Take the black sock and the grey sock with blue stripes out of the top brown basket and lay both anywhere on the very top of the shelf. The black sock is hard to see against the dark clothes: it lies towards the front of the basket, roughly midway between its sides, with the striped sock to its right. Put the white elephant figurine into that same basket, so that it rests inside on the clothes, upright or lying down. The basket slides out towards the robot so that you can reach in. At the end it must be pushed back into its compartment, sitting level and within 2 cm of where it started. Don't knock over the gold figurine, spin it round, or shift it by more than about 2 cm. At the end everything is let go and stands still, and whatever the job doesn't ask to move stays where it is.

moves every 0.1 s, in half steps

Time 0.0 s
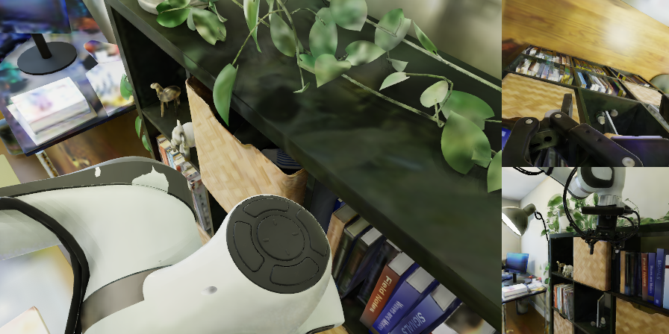C551 R499644287490599509417486555087e394560240

R499488519500512500462
R494474539498524499462
R492456566499538497464
R489442587499546497474
R488432595502552496483
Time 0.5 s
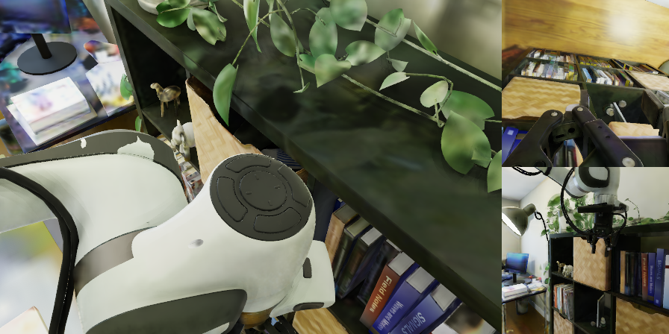C551 R498639296493599510428488569053e393560241

R486430594501556498493
R485430591501556498500
R484430589500558500500
R484432589500558500500
R486432590499558502500
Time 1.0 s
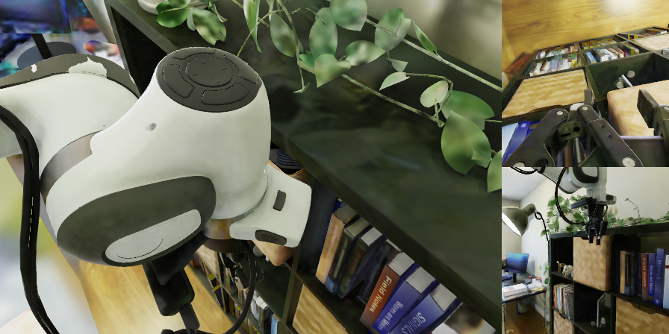C551 R496629311499599511453490588050e392560243

R489436589499556502500
R490438589499556502500
R491442587502558501500
R489444587504558502500
R489448582508556501500
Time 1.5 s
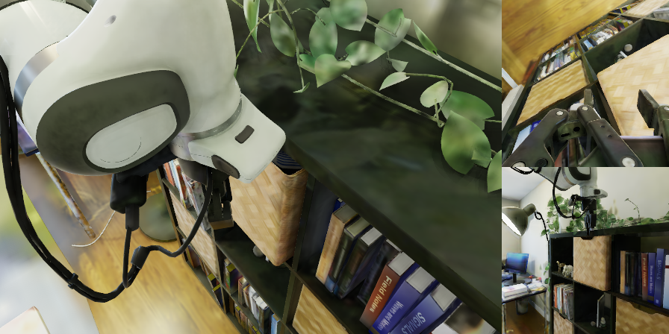C551 R493617329507599512489489599050e393559248

R486450579511556500500
R486454574515554500500
R487456573519554497500
R488462569522554494500
R486466564525552493500
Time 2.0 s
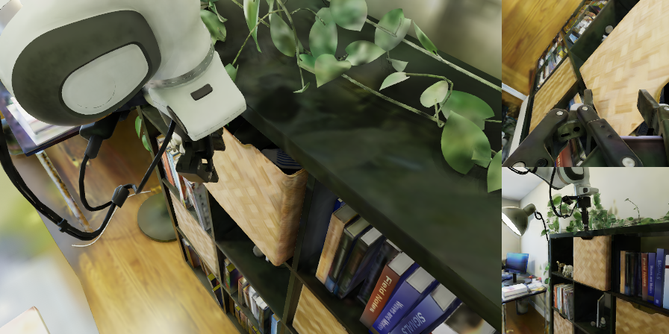C551 R490610341513598517518481597050e393559250

R483470556527550492500
R477472549530550491500
R472478540531548489500
R468482534531548487500
R466488529534546486500
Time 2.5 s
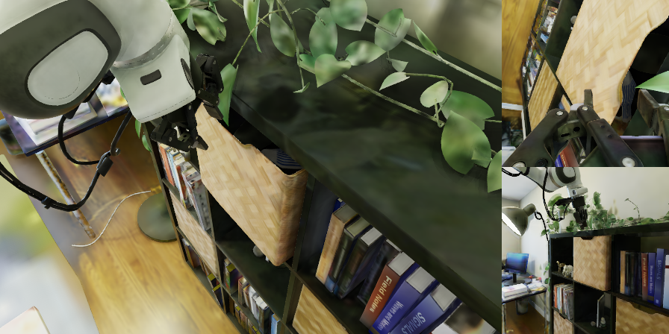C551 R487605354527592529545461581050e387560249

R469492522532544485500
R475496509524532489500
R480498502522528490500
R485498500522526490500
R487498501522526490500
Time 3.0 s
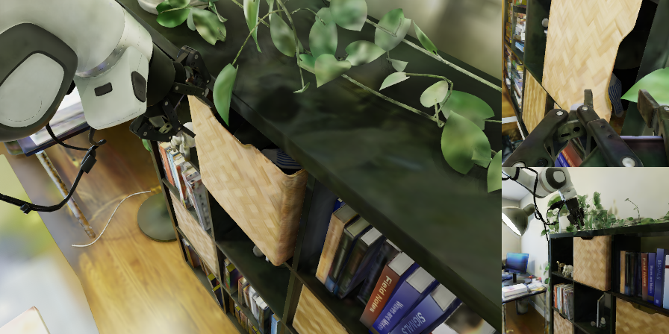C551 R483603359539584536555447564050e379561246

R486500498517522490500
R486500498517522490500
R487498499517522490500
R487498499517522490500
R491498496510518491500
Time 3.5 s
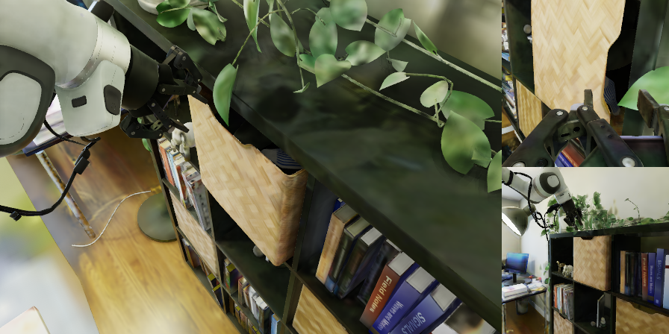C551 R480603362547578540559438551050e374563245

R495498491507512494500
R501498487502508494500
R504496486502506496500
R505498489502506496500
R504498491502506496500
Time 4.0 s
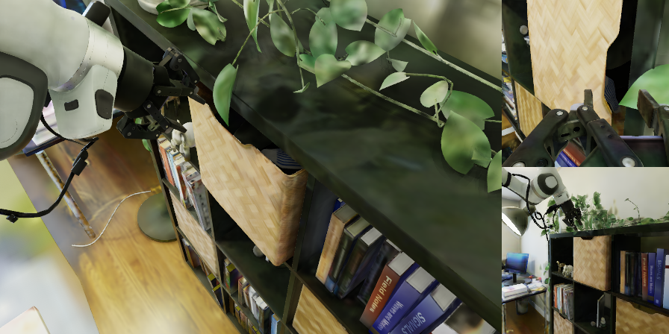C551 R480603362549577540560436548050e371564245

R501498492
R500498494
R500498496
hold
hold
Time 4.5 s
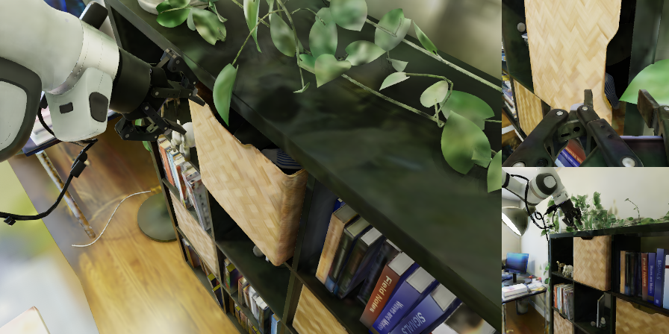C551 R480603360551576540560435547050e370564245

hold
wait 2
R514522513500498500492
R527542522500498500492
R540564534499498502494
R549578544
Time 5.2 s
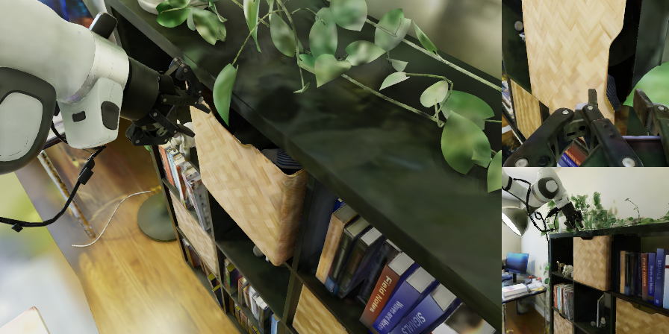C551 R483608362552576540559435547042e372563247

R540562539
R539558541
R536552537
R530540532
R526540531
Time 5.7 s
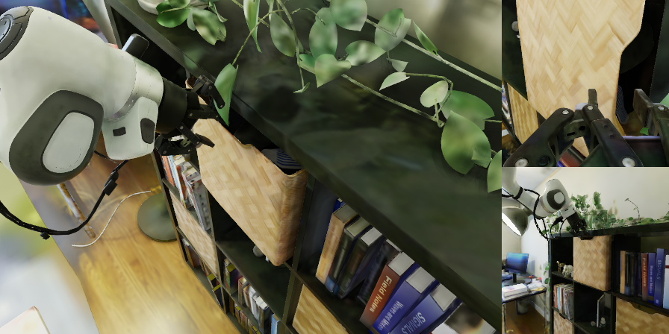C551 R489619367551576540560435547042e379561253

R523534527
R521532526
R518526523
R516522520
R514520519
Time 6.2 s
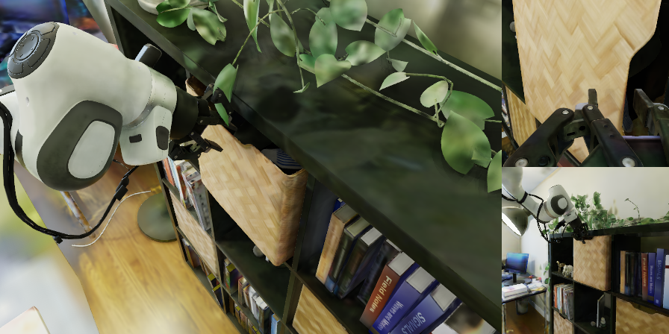C551 R492624369551576540560435547042e383560256

R512518518
R512518518
R511520515
R511518515
R508512512
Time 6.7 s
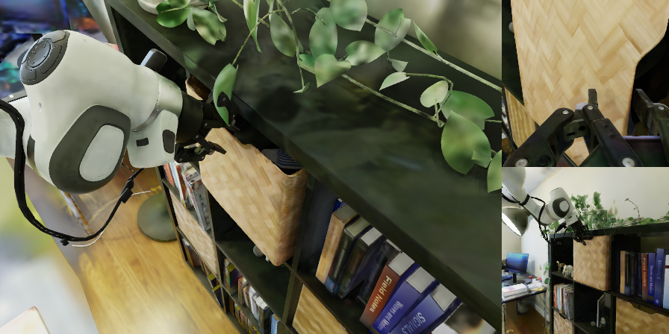C551 R493627371551576540560435547042e385560258

R506508511
R504504510
R504502510
R504502510
R505502509
R505500509
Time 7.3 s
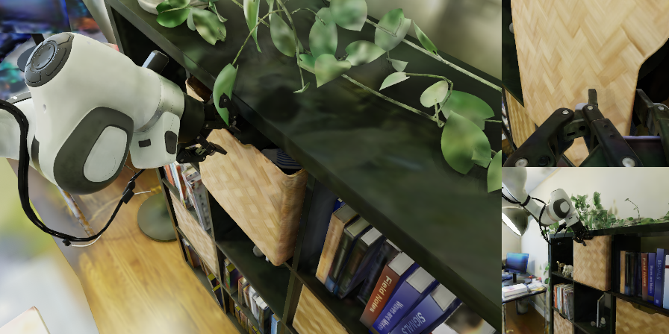C551 R494628371551577540560436547042e386560258

R504498506
R502498505
hold
hold
hold
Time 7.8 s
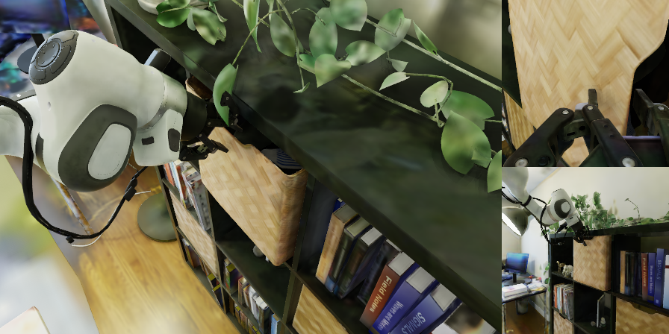C551 R494627372550577540560436547042e387560259

hold
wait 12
R499500497498500499460
R501502498498500499460
R501502498500500500460
R501502498500500500470
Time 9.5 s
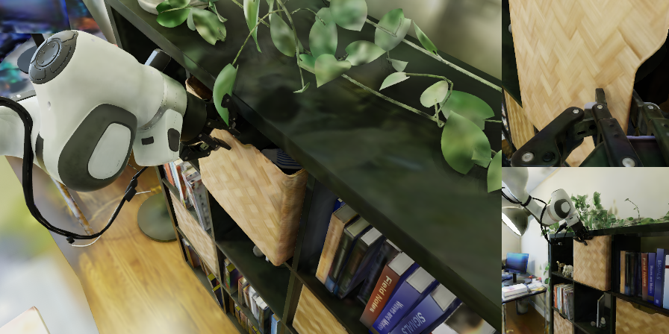C551 R494628372550577540560436548027e387560259

R501502498500500500473
R501502498500500500473
R501502498500500500473
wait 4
R502514501494500508490
R495512496487500516490
R486512487478500527490
R477514482472500536490
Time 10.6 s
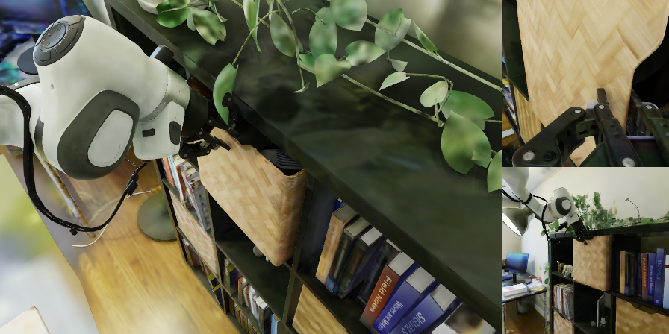C551 R494627371546582534564442551023e388560260

R470514479471498542476
R464512478470498546478
R459510478471496548480
R456506481470496550482
R448492478471494548484
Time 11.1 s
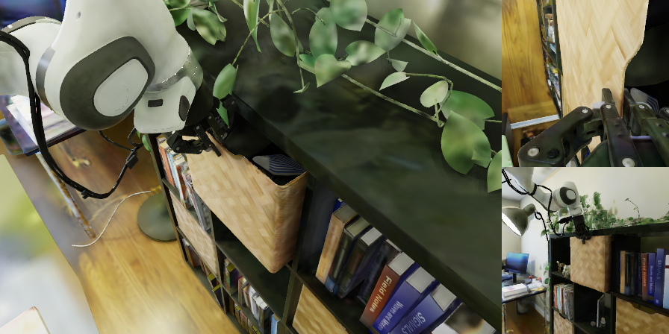C551 R488627364526595515576470558012e394559262

R442476478474494546486
R435466475478494541488
R431456473485494535490
R428456470491494527491
R426452469497494518492
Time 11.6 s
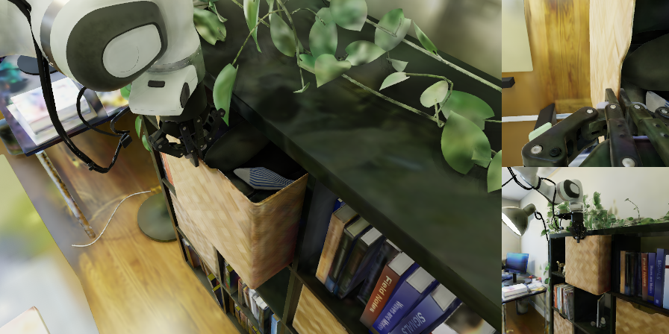C551 R478626356505600499580496560006e398560264

R427450467501494513493
R426448464502494510494
R438452472506494507494
R453456482507494503494
R466460492508494501494
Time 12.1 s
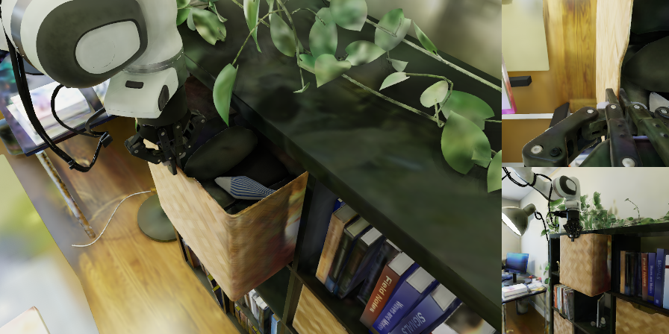C551 R470624351500600496580502559006e394559261

R476462501511492500494
R481462505510492502494
R484462506510492502494
R483462508510494502494
R481478505509494499494
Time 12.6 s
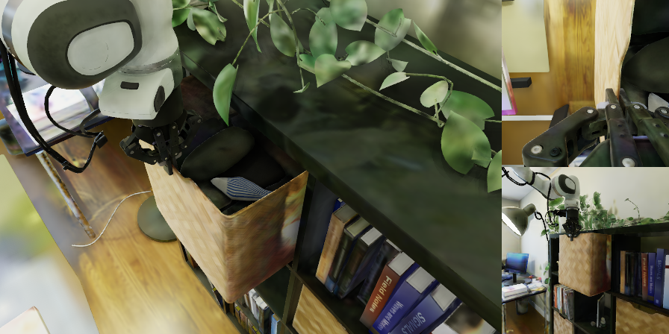C551 R469623350499600497580502561006e392559260

R480494500507496499494
R483504499505496498494
R488508497505498498494
R492518499
R496526500
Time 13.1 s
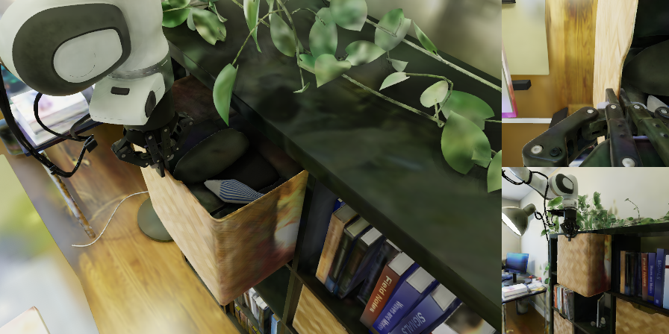C551 R466624349499600499579502562006e390559258

R497530501
R497536501
R501538503
R505536504503500497540
R506532507503500499540
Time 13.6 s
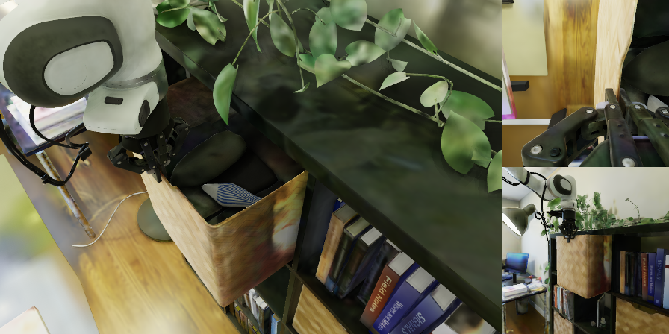C551 R465626348500600500579500562011e387560257

R506532507500500500540
R506536507500500500538
R507540505499500502529
R507542505499500502521
R507544505499500502512
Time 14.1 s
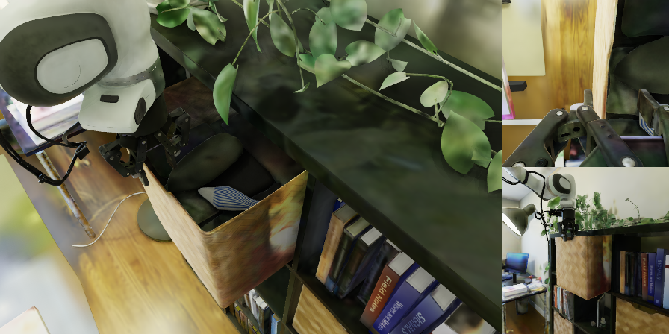C551 R465625348501600501579499562052e386560256

R507544505
R504538506
R504526506
R503514508
R503504508
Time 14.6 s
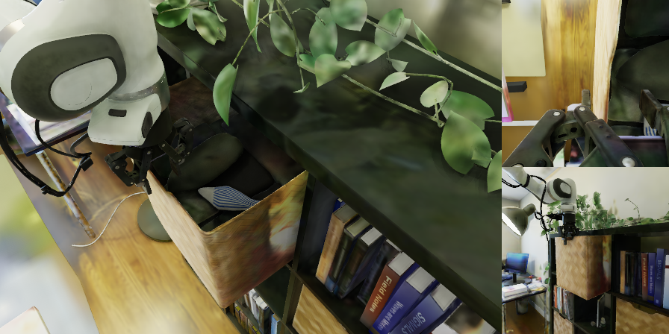C551 R465630348501600500579499562054e387560257

R502498505
R500496504
R501494503
R501494503
R501494503
hold
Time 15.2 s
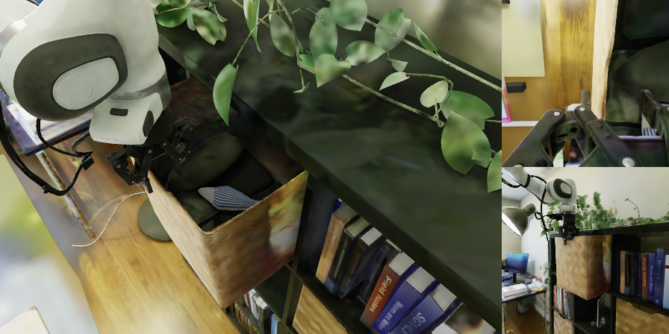C551 R465630349501600501578499562054e387560257

R500502500
R500500500
hold
hold
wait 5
R499470497
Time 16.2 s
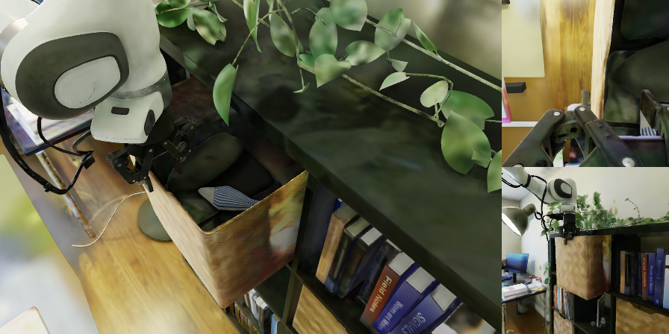C551 R465630349500600501578499562054e388559257

R501438498500500500500
R523424497501484498518
R546422493501470498518
R569448486498456499515
R585474484496450498506
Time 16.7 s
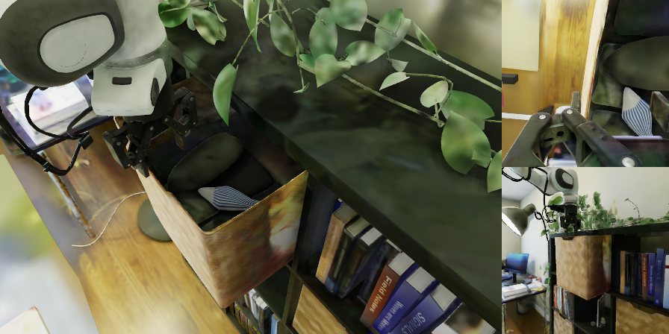C551 R468618349501600502571498571072e389559257

R591494484496446500500
R591502486496446500500
R567502489496460500500
R559498490496464498500
R550494489496466498500
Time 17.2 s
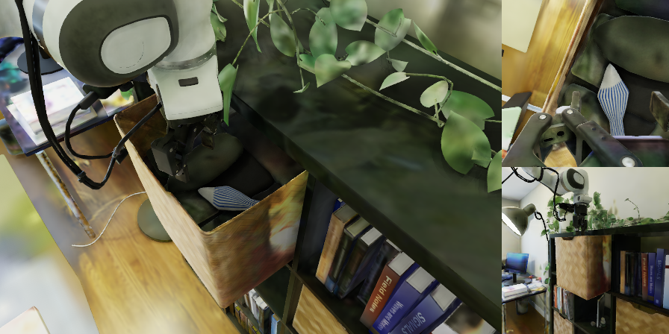C551 R482618348499600502546499589072e399559261

R547492487495468496500
R545492486495472496500
R540496487497478497500
R536496487497480497500
R534498486497482497500
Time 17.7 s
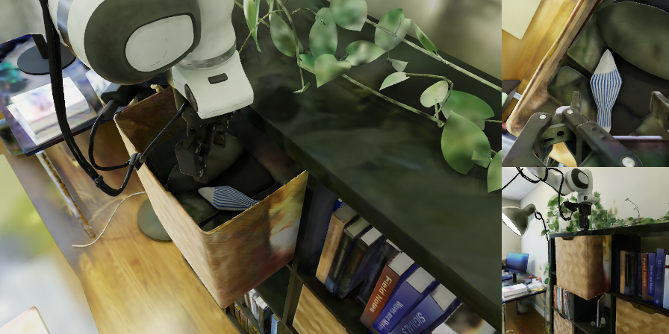C551 R487618348499600502533499594072e403560263

R532496485495482496500
R532496485495484496500
R528496486494486498500
R523496488496490498500
R518498488497494497500
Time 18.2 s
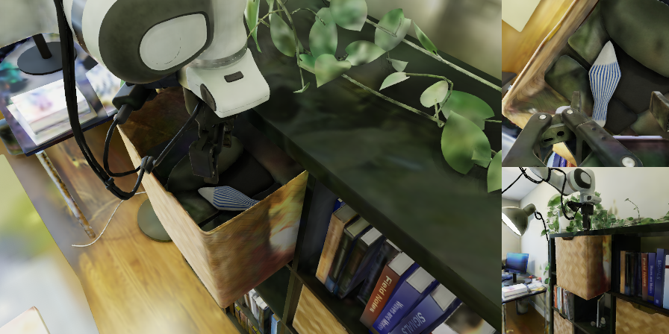C551 R490617347499600501525499597072e405560264

R515498489
R512498488
R512496488
R511498489
R508498492
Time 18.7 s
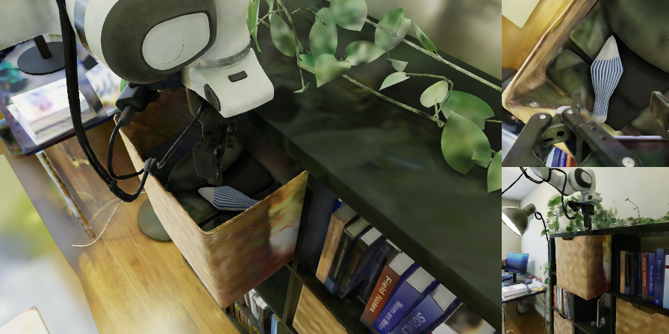C551 R492617346500600500523500597072e405560264

R504498495
R501500498
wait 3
R497526503500510500500
R495554507500520500500
R494580508500526500500
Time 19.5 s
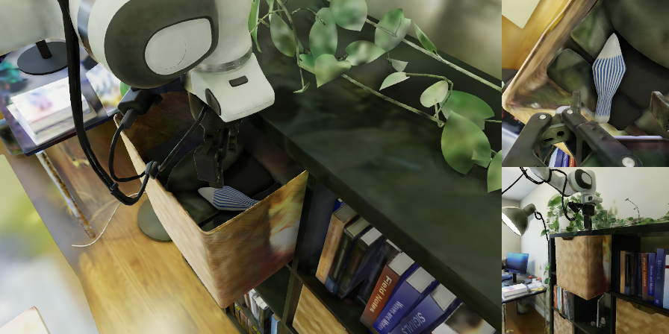C551 R492620346500600500527500596072e405560264

R493590510500526500500
R493574510500520500500
R492564509501516498500
R492554509501512498500
R492550509502510496500
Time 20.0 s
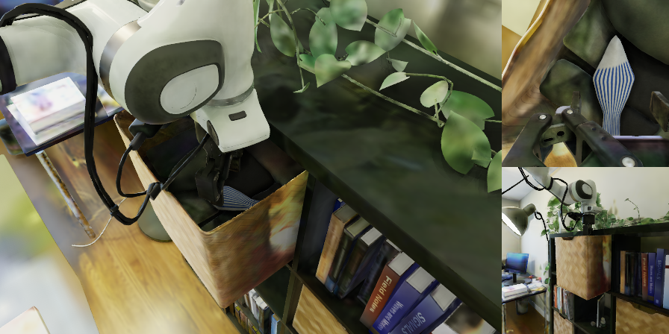C551 R492632346499600499535501594072e406560264

R492538509501508498500
R492532508501506498500
R494528508501506498500
R494528508503506497500
R494530508503506497500
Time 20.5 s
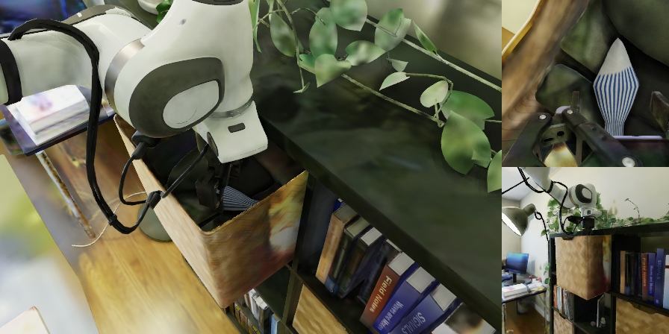C551 R492636346500600499536501593072e406560264

R494530508
R492530508
R492524508
R492518508
R492512508
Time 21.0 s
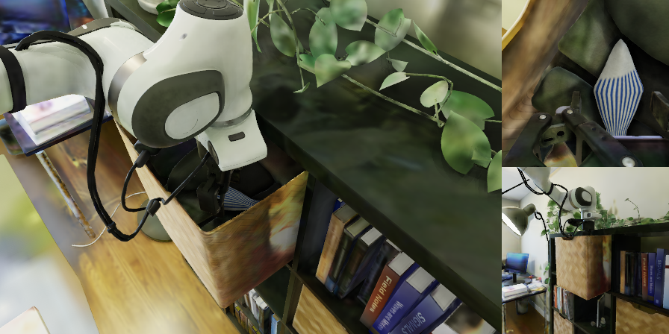C551 R492640346500600499536501593072e406560264

R492510508501506498460
R492508508501506498460
R493508506500504500460
R494504504500502500460
R497502501500500500460
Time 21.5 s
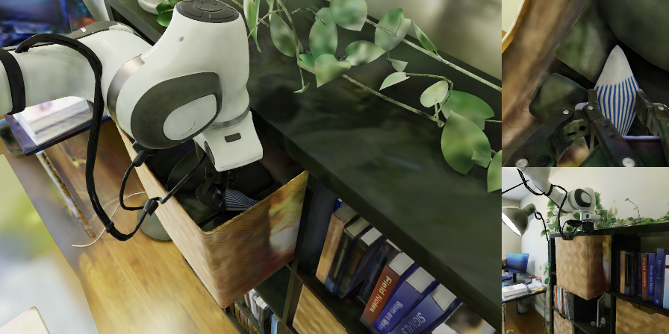C551 R491641347500600500538500592039e406560264

R500500500500500500460
R501498498500500500462
R501498498500500500462
R500498500500500500462
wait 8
R499472497
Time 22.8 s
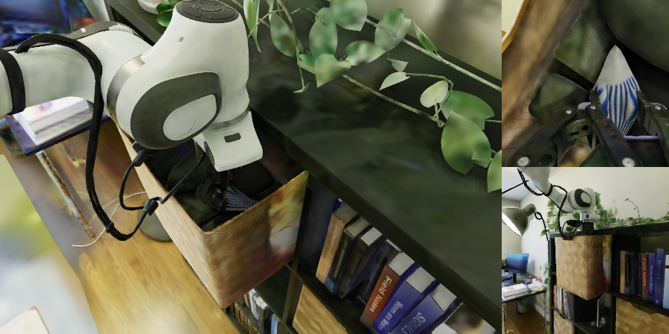C551 R491641347500600500538500592037e405560264

R497444497
R497412497501500498490
R496390494502498496490
R501370498506496492490
R506358500508494486490
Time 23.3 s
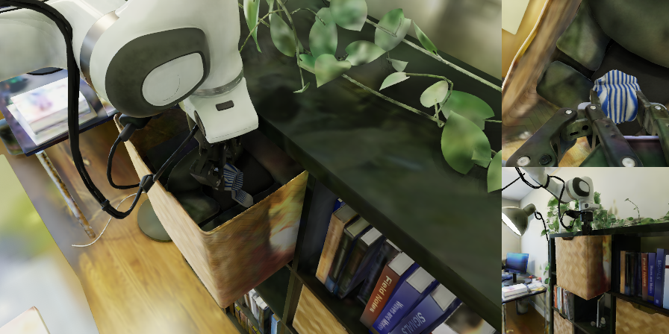C551 R492627348504600502538497592037e403560263

R512352503510490482490
R518350503511486479490
R528352505512484477490
R536356507513482475490
R565374506512480472490
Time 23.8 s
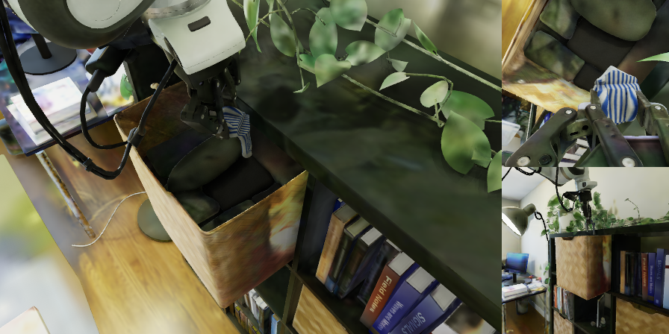C551 R496596350521597514530480593037e398559260

R593392507511478470490
R610430507507480473490
R618464509503482477490
R622488510501482481490
R595500512498486488490
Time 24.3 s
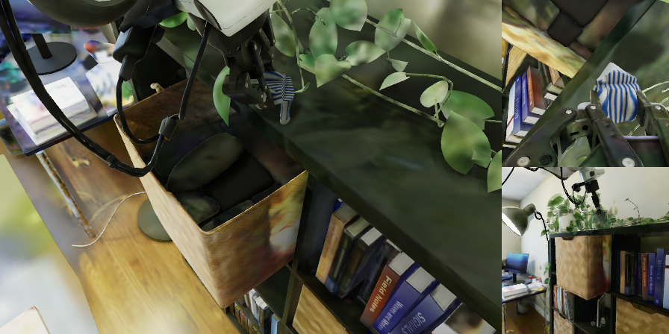C551 R511584350535591522518471594037e402559260

R596504504499488491490
R598502494499490491490
R610500486498488488490
R588500487499490491490
R587506478499492493490
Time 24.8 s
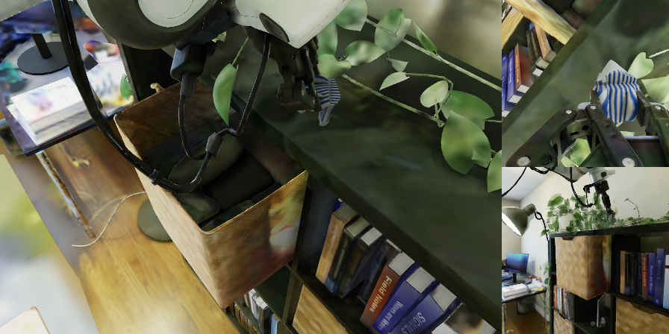C551 R526584349539589524512469594037e408560263

R586508471498494495490
R594510462499494497490
R576508469
R579512468
R579514466
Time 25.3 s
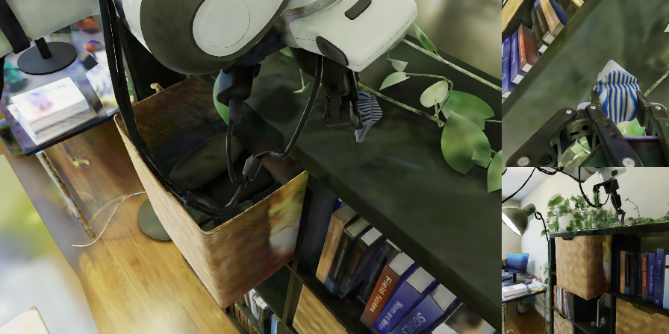C551 R538585341541588522512470595037e414561264

R586514460502496501490
R572512469
R571522471501496503490
R570530473500494504490
R563530479500494504490
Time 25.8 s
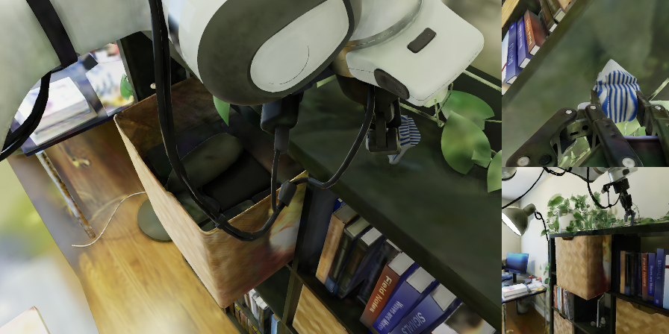C551 R549588333541589521513471595037e419563265

R556540485499494508490
R546544493498494510490
R538548499498494510490
R528542501498494510490
R522540500498494510490
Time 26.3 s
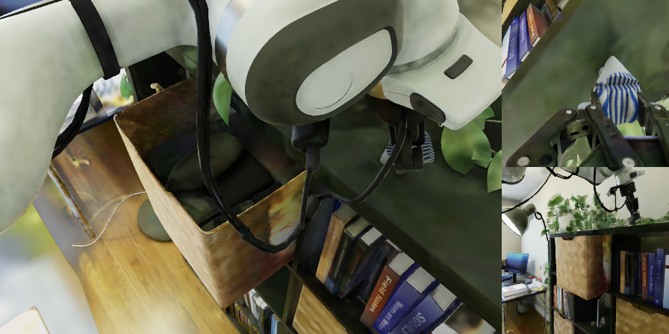C551 R555592331540589520513472595037e424565266

R516546498497494512490
R514550497496494514490
R513556499496494514490
R513560499496494516490
R512566498496494516490
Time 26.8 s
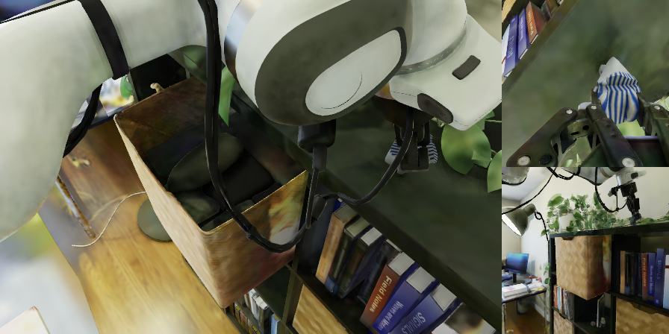C551 R556593331540590520513472595036e426565267

R512572498495494517490
R508572497495494517490
R505570498495494517490
R503570497495494517532
R502568496495494517532
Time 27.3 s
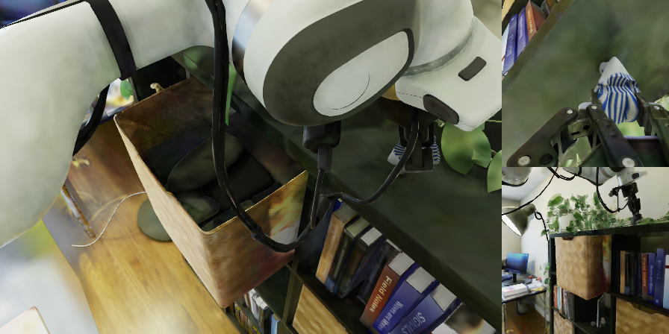C551 R557594331539590520514473595039e427566267

R502568496495494517532
R506554500497494512525
R507524499500494504516
R503496499500496500508
R497486497
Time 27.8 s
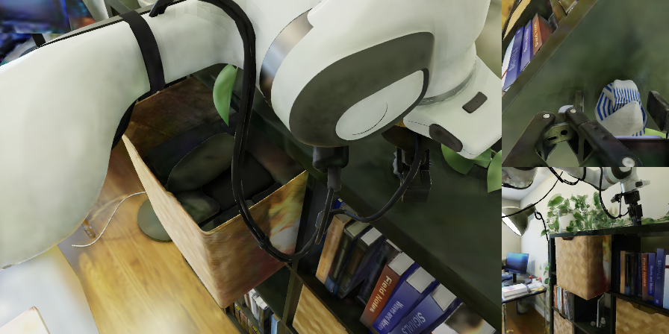C551 R558603331532593519513476596067e430568269

R497486497
R498488499
R497490501
R497494501
R496498500
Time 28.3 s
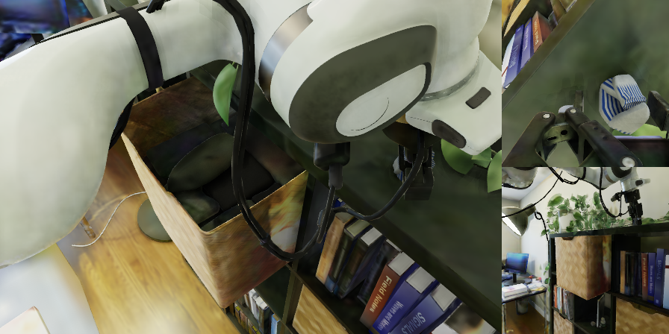C551 R558602331532593519512476596067e431568269

R496500500
R496500500
hold
hold
hold
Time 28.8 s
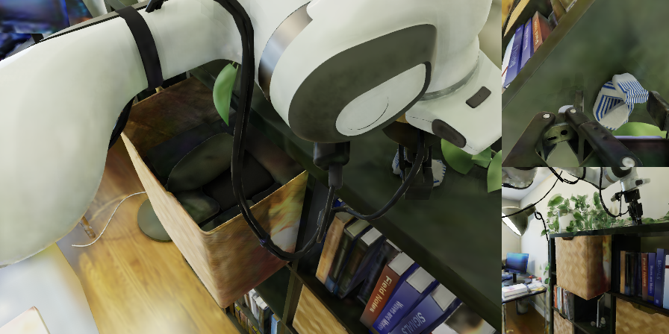C551 R558602331533593519512476596067e430567269

hold
hold
hold
hold
hold
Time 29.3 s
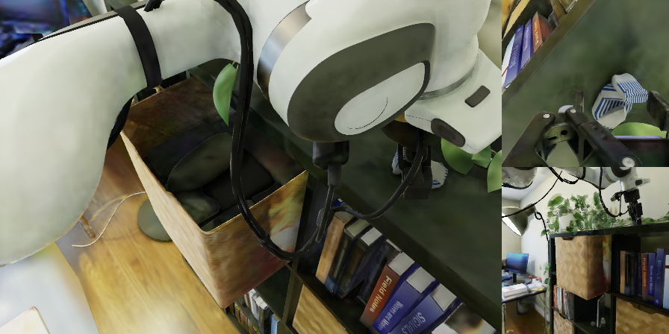C551 R558602331532593519512476596067e430567269

hold
hold
hold
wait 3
R494474493
R485446489
